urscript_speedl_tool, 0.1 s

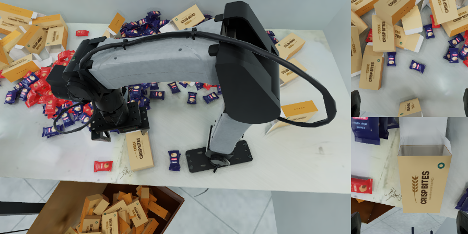R -139 480 183, 0 99 -14, 97 4 23, 89. L -748 284 265, -8 87 49, 98 -1 18, 98. Camera 599, -1 90 44, 100 1 0

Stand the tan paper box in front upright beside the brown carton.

speedl(in_tool([-0.004, 0.003, 0.024, 0.00, 0.00, 0.00]), a=5) # right
rq_move(26) # right
speedl(in_tool([0.000, 0.000, 0.000, 0.00, 0.00, 0.00]), a=5) # left
rq_move(0) # left
